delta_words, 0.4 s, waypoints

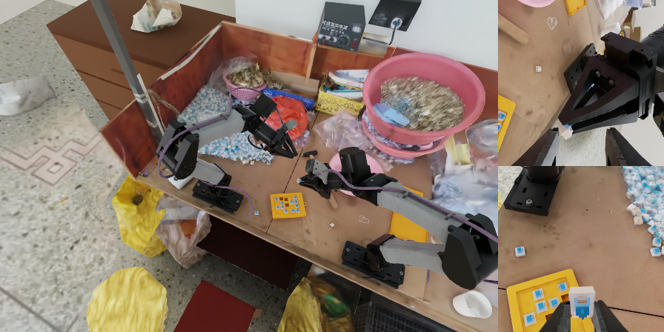R 189 755 424, -79 55 28, 27 -10 96, 12. L 149 702 502, 80 38 -47, 22 -91 -36, 25. Camera 928, 0 84 54, 100 0 0

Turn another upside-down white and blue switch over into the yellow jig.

R left 13 down 47 away 4 tipnear 1 ccw 4 tipright 19 close 5 L left 62 down 42 away 20 tipaway 13 cw 14 tipleft 11 close 1
